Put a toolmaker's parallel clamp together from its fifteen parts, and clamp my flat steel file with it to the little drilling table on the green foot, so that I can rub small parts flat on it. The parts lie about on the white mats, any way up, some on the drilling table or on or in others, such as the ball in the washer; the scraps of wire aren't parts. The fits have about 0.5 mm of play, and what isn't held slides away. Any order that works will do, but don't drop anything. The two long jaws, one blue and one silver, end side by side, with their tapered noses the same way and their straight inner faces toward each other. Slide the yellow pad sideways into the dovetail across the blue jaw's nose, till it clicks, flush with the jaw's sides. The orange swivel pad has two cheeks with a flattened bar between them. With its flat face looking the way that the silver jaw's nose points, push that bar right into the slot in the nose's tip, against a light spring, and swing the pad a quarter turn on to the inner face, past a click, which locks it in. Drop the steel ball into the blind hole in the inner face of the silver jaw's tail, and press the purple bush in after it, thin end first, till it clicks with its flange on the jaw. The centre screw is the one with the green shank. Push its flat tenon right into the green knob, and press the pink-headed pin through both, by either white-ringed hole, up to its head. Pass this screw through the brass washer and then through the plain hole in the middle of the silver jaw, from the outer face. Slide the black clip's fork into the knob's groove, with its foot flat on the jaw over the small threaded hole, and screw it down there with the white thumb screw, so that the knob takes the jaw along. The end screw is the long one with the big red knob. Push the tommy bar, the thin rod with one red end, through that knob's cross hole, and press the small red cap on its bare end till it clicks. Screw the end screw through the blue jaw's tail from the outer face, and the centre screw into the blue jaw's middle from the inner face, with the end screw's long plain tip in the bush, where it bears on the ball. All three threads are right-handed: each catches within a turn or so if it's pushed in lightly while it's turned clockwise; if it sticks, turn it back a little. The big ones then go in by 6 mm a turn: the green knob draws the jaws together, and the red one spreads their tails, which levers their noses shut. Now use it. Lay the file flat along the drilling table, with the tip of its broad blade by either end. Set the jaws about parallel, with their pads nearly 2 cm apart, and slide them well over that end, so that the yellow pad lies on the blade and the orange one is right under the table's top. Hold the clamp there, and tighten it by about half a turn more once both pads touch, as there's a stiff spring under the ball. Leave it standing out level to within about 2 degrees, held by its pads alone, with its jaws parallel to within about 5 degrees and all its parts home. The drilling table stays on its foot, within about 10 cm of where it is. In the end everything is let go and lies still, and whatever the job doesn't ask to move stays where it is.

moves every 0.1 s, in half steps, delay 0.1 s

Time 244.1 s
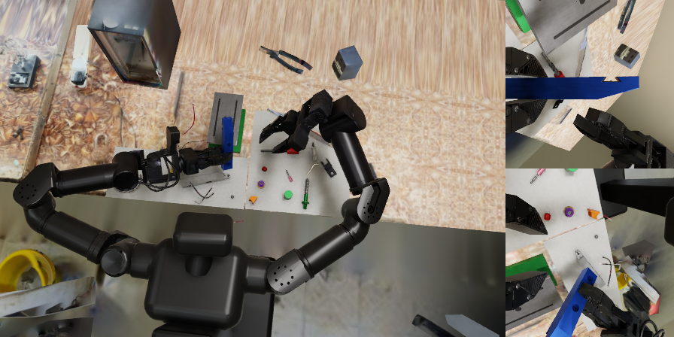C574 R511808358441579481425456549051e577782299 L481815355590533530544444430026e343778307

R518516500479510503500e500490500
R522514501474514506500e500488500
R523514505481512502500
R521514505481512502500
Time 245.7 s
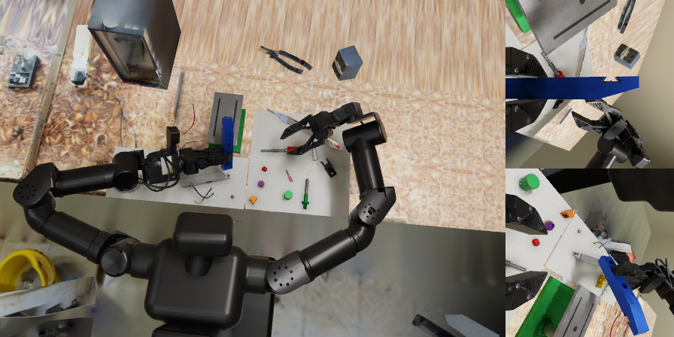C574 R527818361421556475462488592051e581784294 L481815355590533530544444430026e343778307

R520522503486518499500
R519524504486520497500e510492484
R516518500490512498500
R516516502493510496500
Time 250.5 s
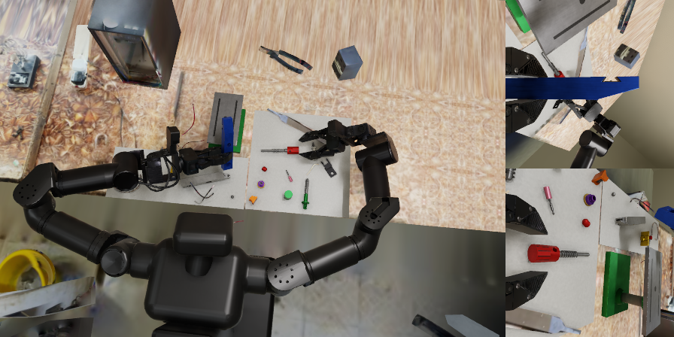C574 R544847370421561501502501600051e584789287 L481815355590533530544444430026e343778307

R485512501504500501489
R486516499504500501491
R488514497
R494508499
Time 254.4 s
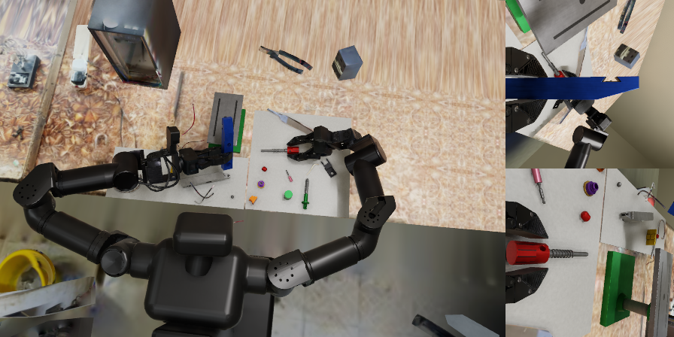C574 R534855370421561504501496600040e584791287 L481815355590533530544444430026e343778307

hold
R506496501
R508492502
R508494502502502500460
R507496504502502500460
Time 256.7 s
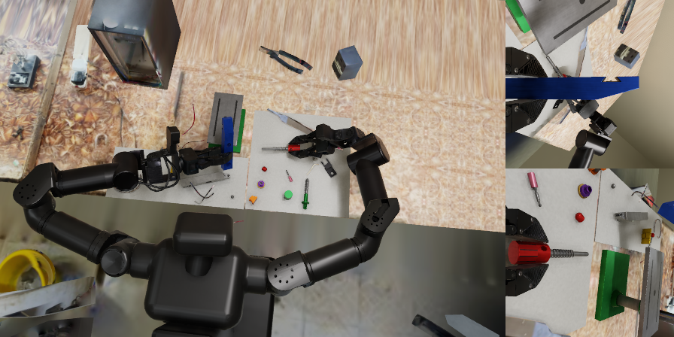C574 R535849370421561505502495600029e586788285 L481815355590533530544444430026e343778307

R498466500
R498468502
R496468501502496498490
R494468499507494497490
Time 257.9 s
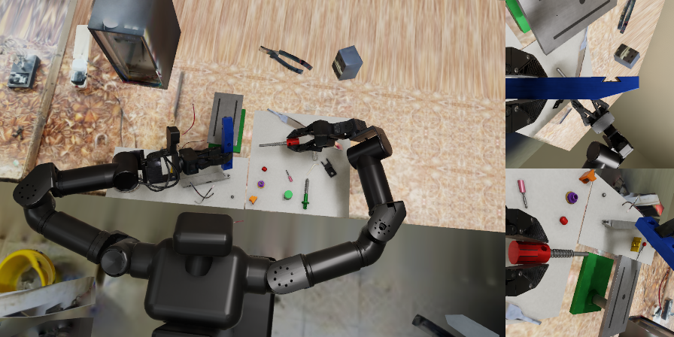C574 R532831370425565505492484598029e587783282 L481815355590533530544444430026e343778307

R489474495510492494490
R490470498509492496490
R490468500511492496490
R488470499512492494490
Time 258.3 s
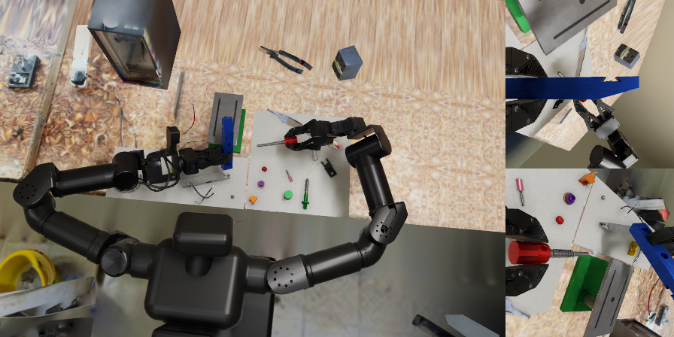C574 R530826369426567505487478597029e588782281 L481815355590533530544444430026e343778307

R488470499512490494490
R488468499512490494490
R486470499512490494490
R488476499507492495490
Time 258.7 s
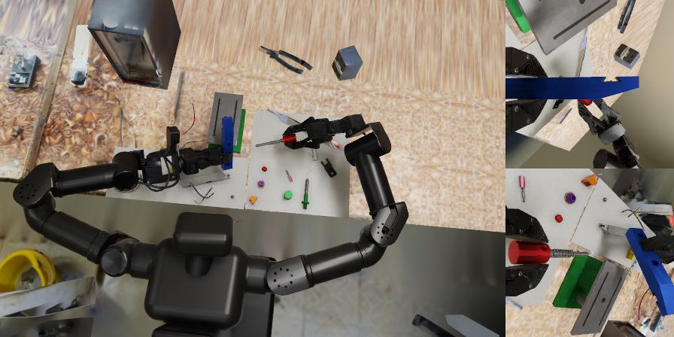C574 R528821369429570506480471594029e588780281 L481815355590533530544444430026e343778307

R488476497507492495490
R486472499512492494490
R484468498513490495490
R486468499512490494490
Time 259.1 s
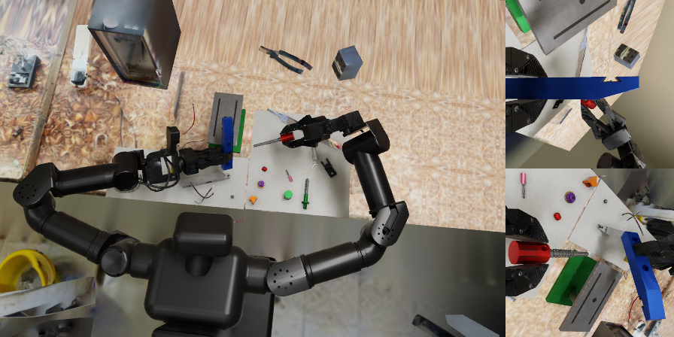C574 R526816369431572507474466590029e588779282 L481815355590533530544444430026e343778307

R488470497512490494490
R490480500507494495490
R490480500507494495490
R486476497510490494490e497502505
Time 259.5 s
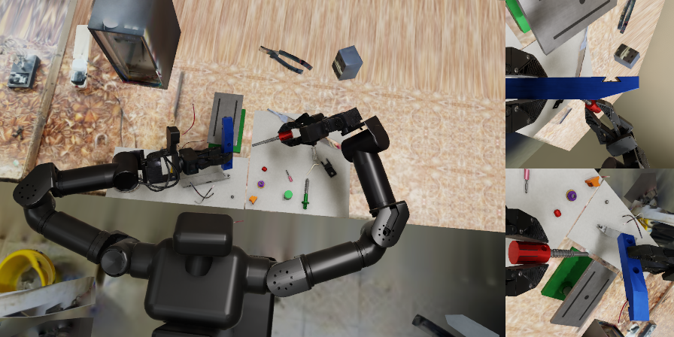C574 R524812368433573508468461587029e587777282 L481815355590533530544444430026e343778307

R482470496513488495490e497502505
R482472498513490495490
R486478499510492494490
R484472498512490494490
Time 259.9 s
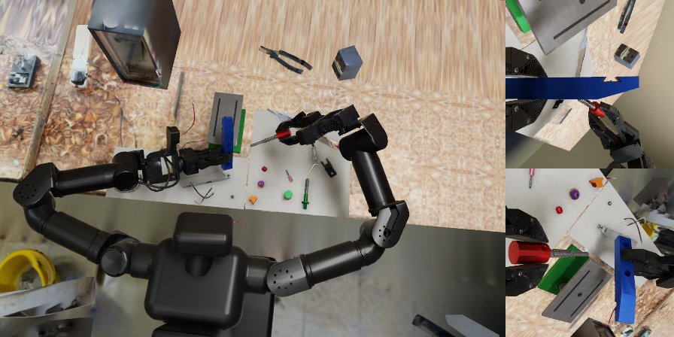C574 R522807368435575510461456581029e587777283 L481815355590533530544444430026e343778307

R484472498512488492490
R484470498514488493490
R482470498514490493490
R486476497509492496490
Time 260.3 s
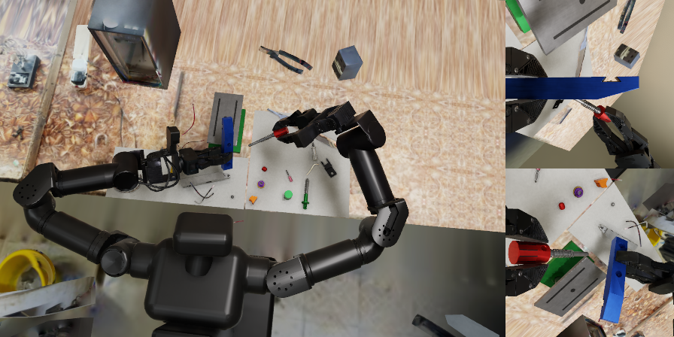C574 R519802368438577512454451574029e586775284 L481815355590533530544444430026e343778307

R484476498511490496490
R486474499514490493490
R484470498514488493490
R482470498514488493490
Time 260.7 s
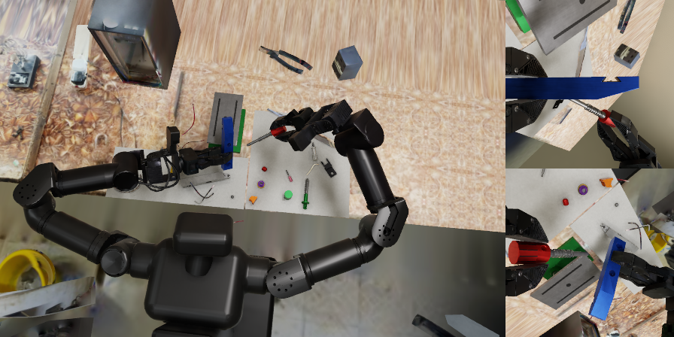C574 R517797367440579514447447567029e586774285 L481815355590533530544444430026e343778307

R487480501510492494490
R488478499510492494490 L496496507500492500490
R484476498512490492490 L495494513498484498490
R482472498516488493490 L495494513497480495490
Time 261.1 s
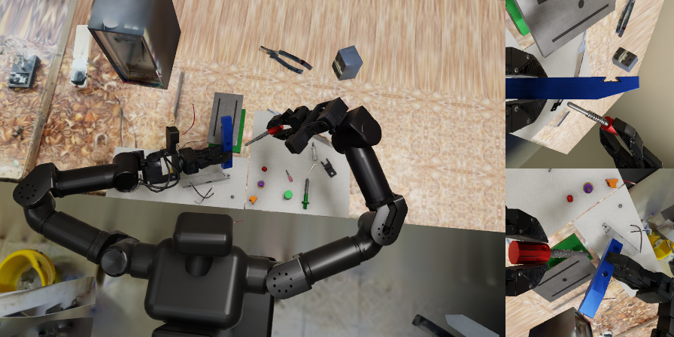C574 R514793367442580517441445559029e585772286 L480814356588533534547444432026e343778307

R482474496516488493490 L494500509495482497490
R482474498514488493490 L494500509493484494490
R480472497516486491490 L493496511494482490490
R482472498516486491490 L493500511494482490490
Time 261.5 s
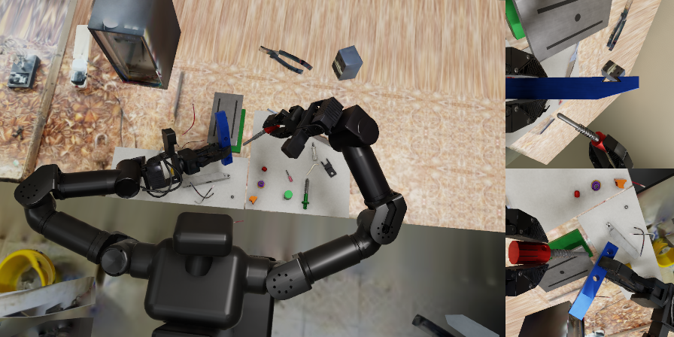C574 R511789366445581520433443548029e584770288 L479812360584530545553440441026e343780307

R486476499514490493490 L495502505495486493490
R484476500514490493490 L496502507496486491490
R480474497516488491490 L496500509495484487490
R478472497518486492490 L496504507493484486490
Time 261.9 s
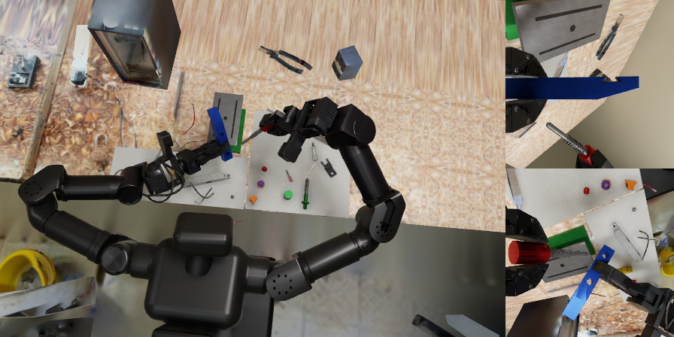C574 R508784366447581524427442536029e582768289 L477811363580525555556435449026e343782308

R484480498513490495490 L498506502494490490490
R484480498514488493490 L497504503492492488490
R480478497517486489490 L495498511494488482490
R478474499519486490490 L495498513492486480490
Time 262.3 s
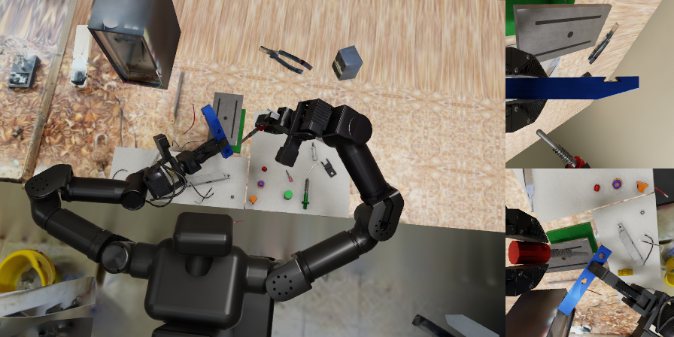C574 R505780366449581529421443523029e581766291 L475810366576519562553427456026e345785310

R486484499512490494490 L500508502492494488490
R484484498512490494490 L499504504495496487490
R480480499516486491490 L495496513495492478490
R476476497518484492490 L493500515491492477490
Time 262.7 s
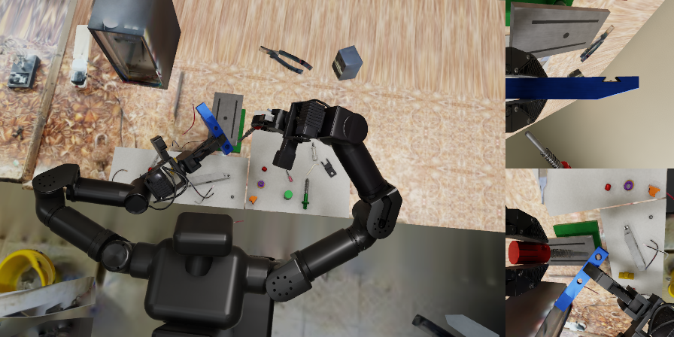C574 R502777365451581533417446511029e579764293 L474808368574512566546420463026e347788312

R478478497520486492490 L494502515491496477490
R480480499521486490490 L491492522491498475490
R476480497519484490490 L488494524491498477490
R480484497514488493490 L486490524493500484490
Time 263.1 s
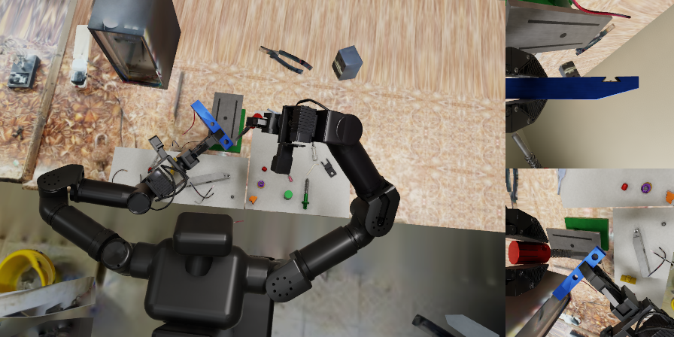C574 R498774365453579538413451495029e578762294 L473808372574504567532410470026e347791313

R486486499512492494490 L488490524494504492490
R488490499512492494490 L485486527493506494490
R484490496512490494490e493504513 L483478531495506493490
R484490496512490494490e491504512 L483478531497506493490
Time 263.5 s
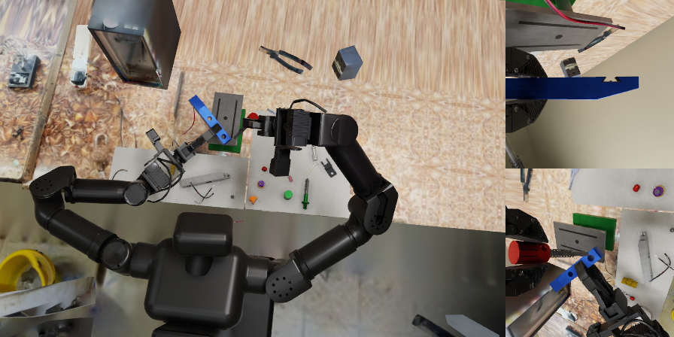C574 R496772365454578542412456485029e576761296 L471807377576504564525406475026e345790309

R486494499509492496490 L486482524497504493490
R482492498514488493490 L493488515
R474490496521482488490 L499494504
R476490497516486491490
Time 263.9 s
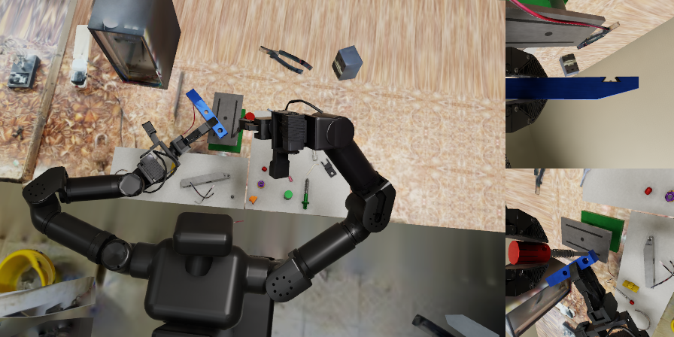C574 R493770365454576546411462474029e575761298 L469805381578502563521405477026e343788307

R476490497518486492490 L502496498
R474490496523482489490 L502496498
R477492493516486491490
R479496495514486493490
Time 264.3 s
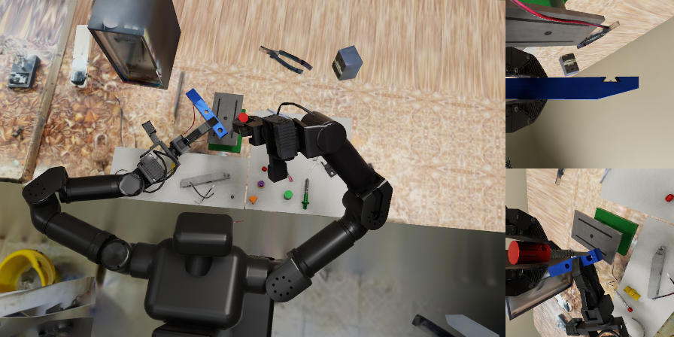C574 R489769364454573551413473460029e573760299 L469805381578502563521405477026e343788307

R478496497519484490490
R476496497518486492490
R479498495516486493490e488512516
R481504496516486491490e488516518
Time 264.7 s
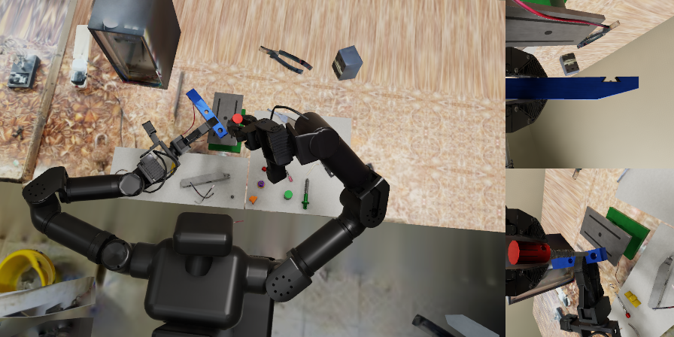C574 R485768363453569555416484449029e571761301 L469805381578502563521405477026e343788307

R480504497514488493490
R482502496512490494490
R488506499507494495490
R490510500504496499490
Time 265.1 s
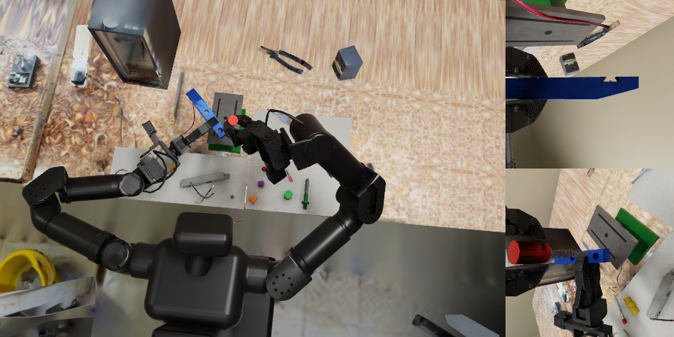C574 R482769363452566558419493442029e570763304 L469805381578502563521405477026e343788307

R492510500502496498490
R492508500
R491506502502498498490
R493508503
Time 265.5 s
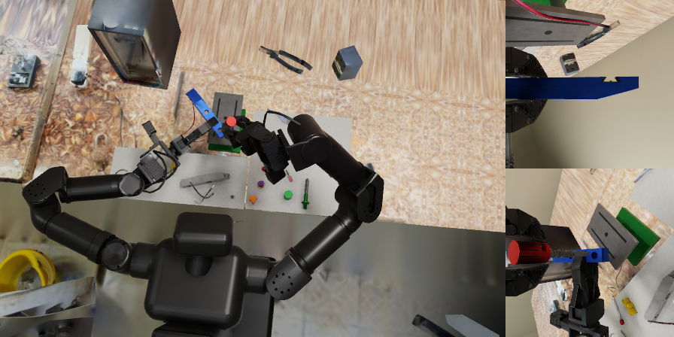C574 R481770363452565558420495440029e570764304 L469805381578502563521405477026e343788307

R494508501502498500490
R494508501502498498490
R494506501
R492506500502498498490
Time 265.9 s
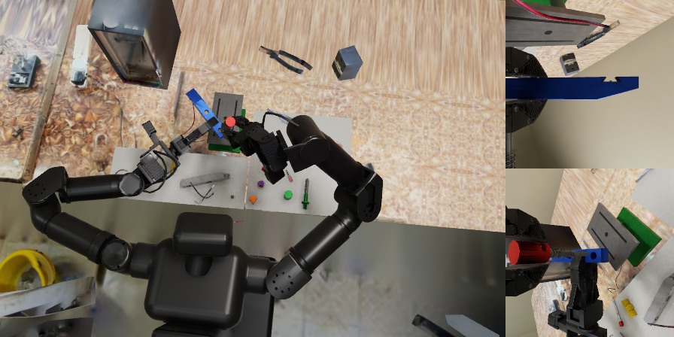C574 R481772364452565559421496439029e570766305 L469804381578502563521405477026e343788307

R494508501
R494508501502496498490
R494508501
R492506500
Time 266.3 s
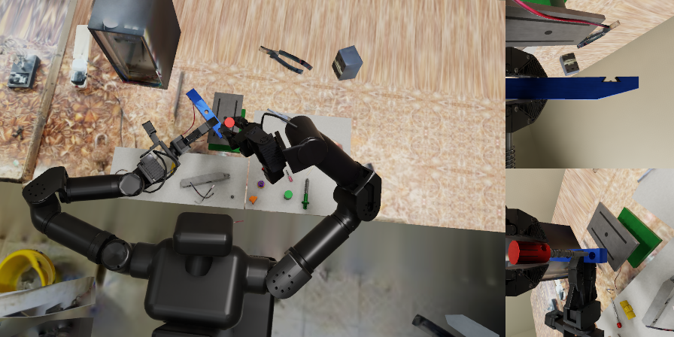C574 R480773364451565559422498438029e569767305 L469804381578502563521405477026e343788307

R494504501
R496500501
hold
hold
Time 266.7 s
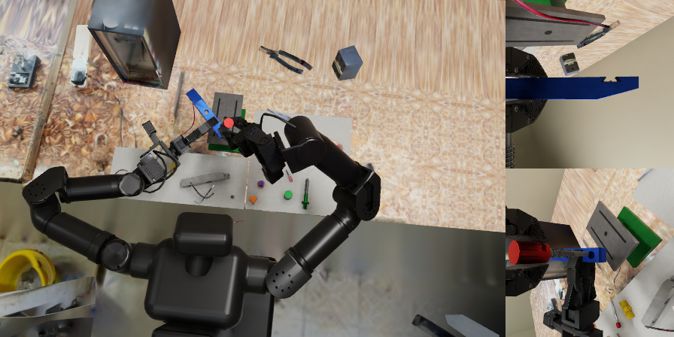C574 R479774364451565559422498437029e569767306 L469804381578502563521405477026e343788307

R496500501504500501490
R493504503
R494506501
R493506503
R491506502
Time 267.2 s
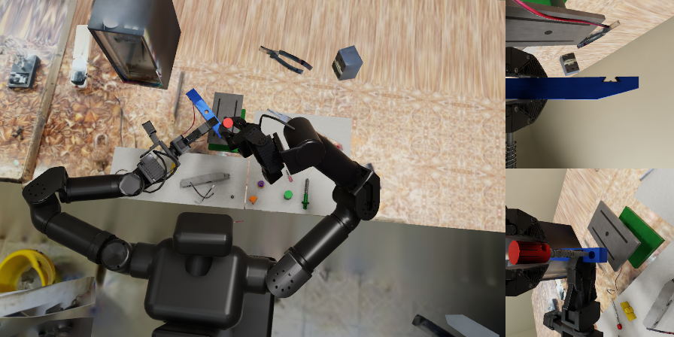C574 R479775364451564560422499438029e569768306 L469804381578502563521405476026e343788307

R491506502502500500490
R494506501
R496508499
R498508502
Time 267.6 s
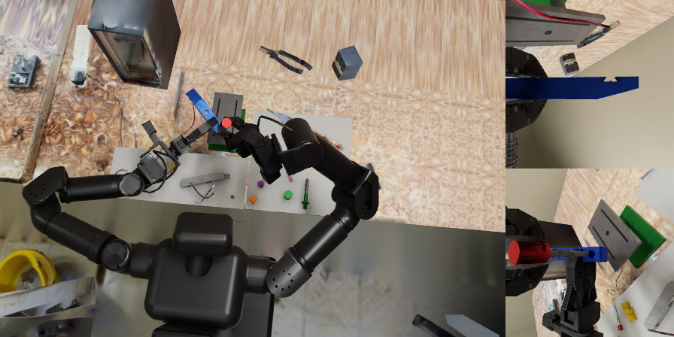C574 R478776365451563560422499438029e569769306 L469804381578502563521405476026e343788307

R498506502
hold
hold
hold
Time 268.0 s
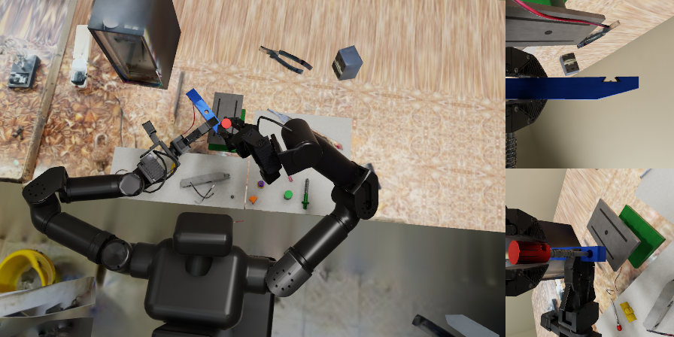C574 R477777365451563560422499438029e569770307 L469804381578502563521405476026e343788307

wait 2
R500500500498500498490
R500502502
R501506504
R501508504
R500510502
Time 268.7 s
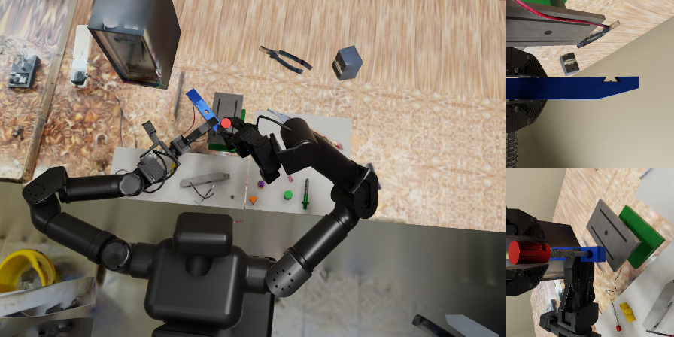C574 R477778365452564560422499438029e568770307 L469804381578502563521405476026e343788307

R498508502
R498506502
R498508502
R498508502
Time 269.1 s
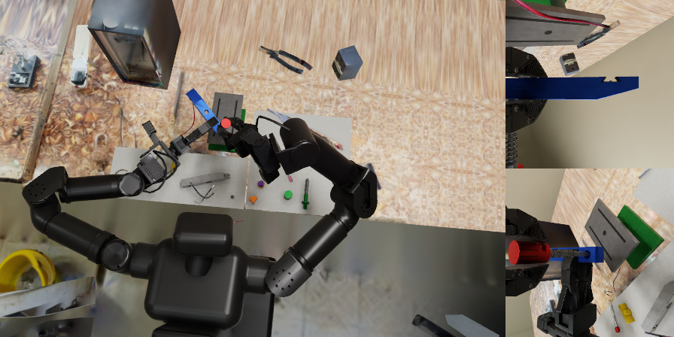C574 R477779366452564560422499438029e568771307 L469804381578502563521405476026e343788307

R498508502
R498506500
R498506500
R498508502
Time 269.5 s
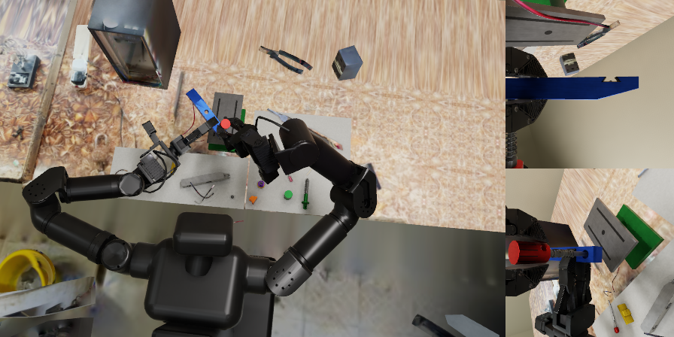C574 R477780366452564560422499438029e568772307 L469804381578502563521405476026e343788307

R497508503
R498508502
R498508500
R498510500
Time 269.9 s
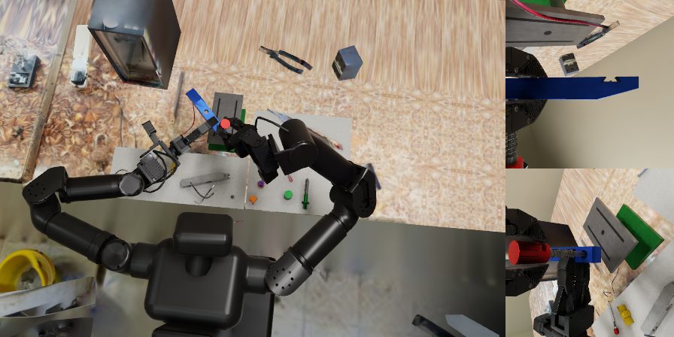C574 R476782367452564560422500438029e568773308 L469805381578502563521405477026e343788307

R498512502
R500500500
R500500500 L503496497
L503496497
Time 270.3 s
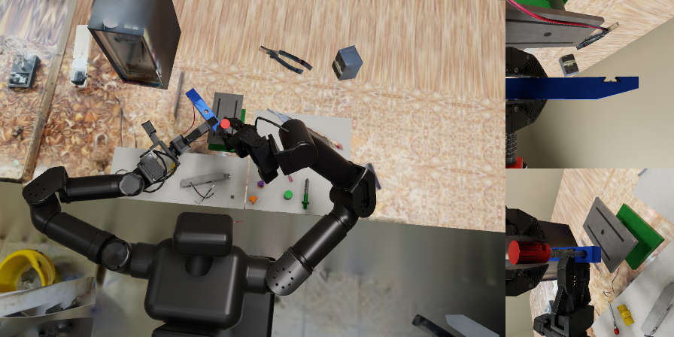C574 R476782367451563560422499438029e568773308 L468805381578502563522405477026e343788307

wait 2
R498506502
R496508501
R496510501
R496508501495512503490
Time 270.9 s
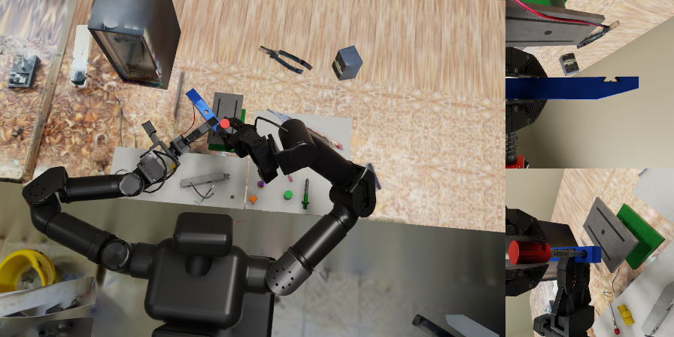C574 R476782367451563560422499438029e568773308 L469804380578502563521405476026e343788307

R500504502494526507490 L497508503
R500502498494532507490 L497508503
R500502498492530506490 L497506503
R498502498498502500490 L497506503
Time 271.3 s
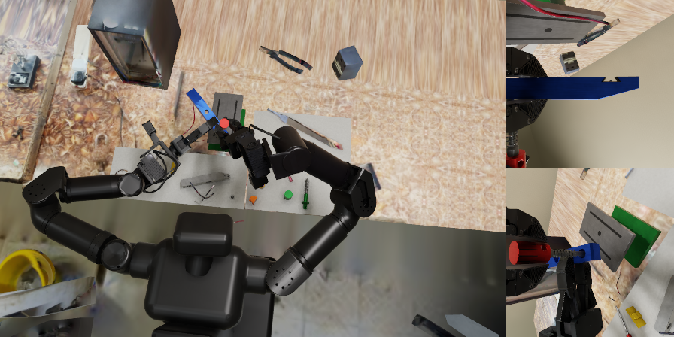C574 R476783367460564566412493453029e569774307 L469804380578501562521405476026e343788307

R498502498505478495490 L497506503
R498500498506470493490 L495506505
R500498498506470493490 L495506505
R500498500506470493490e484512515 L495506505
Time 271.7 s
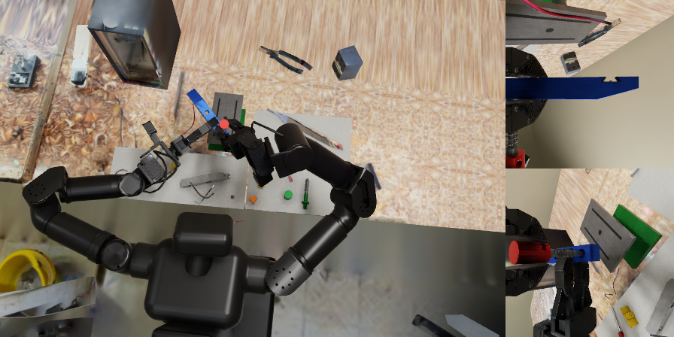C574 R476783367454564562419498441029e568774308 L469804380579501562521405476026e343788307

R500498502506470493490e479514520 L495506505
R500498502506470493490 L494506507
R500496502506470493490 L494506507
R500496502500496500490 L494506507
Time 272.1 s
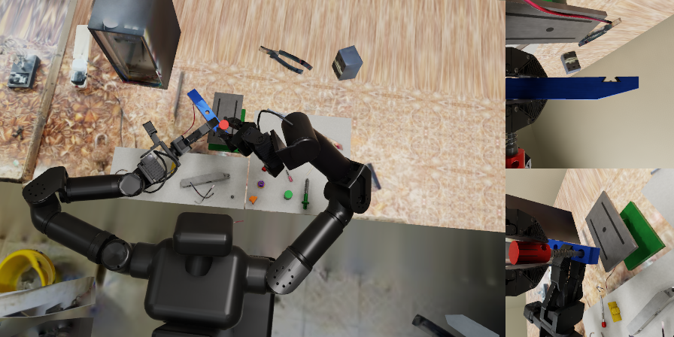C574 R475783366445564553435506424029e565775310 L470804380579501562521405476026e343788307

R501496504494522507490 L492506506
R502500500494532509490e536472467 L495508505
R502500498494532507490e529476472 L495508503
R503500497497516503490 L498506502
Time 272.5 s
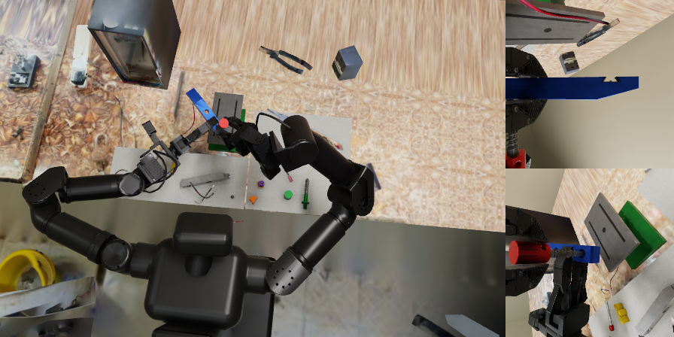C574 R475783367449563558425500434029e567774309 L469804380578501562521405476026e343788307

L498506502
L497506503
L497506503
L497506503
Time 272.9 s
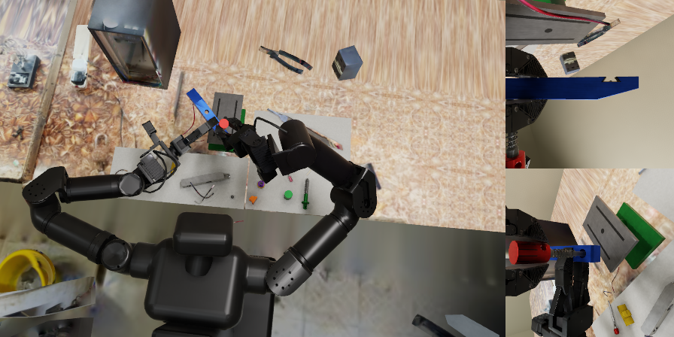C574 R476783367451563560422499437029e569773307 L469804380578502562521405476026e343788307

L497506503
L497504503
L497504503
L497504503
L497502503
L497502503
L498502502
L498502502
L498502502
L497502503
L497502503
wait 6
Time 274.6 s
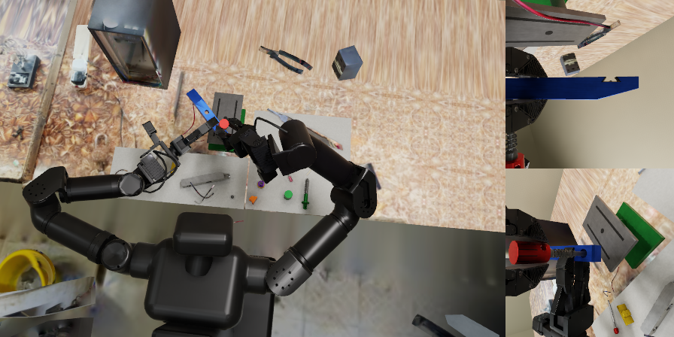C574 R476783367451563560422499437029e569773307 L469805380578502562521405476026e343788307

R500504500
R500508502
R500510502
R498512502
R498512502
R498510502
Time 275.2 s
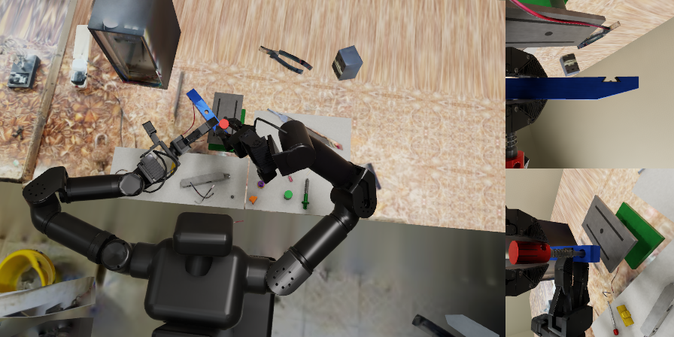C574 R475784367451563560422499437029e569774307 L469805381578502563521405477026e343788307

R498510502
R498512502
R498512502
R498512502
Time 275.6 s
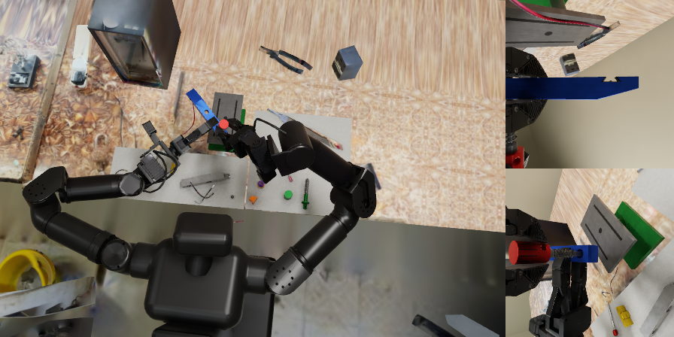C574 R475785368451563560422499437029e569775307 L469805381578502563521405477026e343788307

R498510502
R498510502
R498512502
R495512503
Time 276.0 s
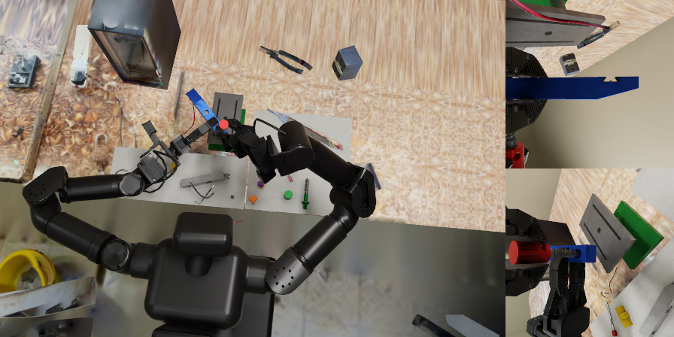C574 R475787368451563560422499437029e569776307 L469805381578502563521405477026e343788307

R495512503
R498510502
R498510502
R498510502
